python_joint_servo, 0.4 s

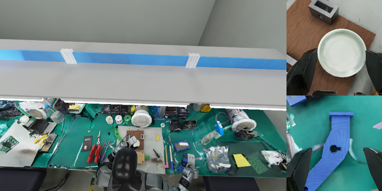R joints 5 -43 -45 -2 1 62 59, 163 -422 48, 52 -8 -85, -15 -99 0, 66. L joints -36 21 -26 -26 -6 76 -32, 277 1 43, 38 -60 -70, -84 -55 1, 60. Camera -48 -66 1090, 64 3 -76, 7 -100 2
right.servo_j([0.084, -0.744, -0.780, -0.043, 0.022, 1.075, 1.026])
right.gripper.move(0.066)
left.servo_j([-0.628, 0.373, -0.450, -0.457, -0.100, 1.319, -0.562])
left.gripper.move(0.060)

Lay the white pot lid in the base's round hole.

right.gripper.move(0.065)
left.servo_j([-0.607, 0.377, -0.453, -0.431, -0.097, 1.274, -0.559])
left.gripper.move(0.054)
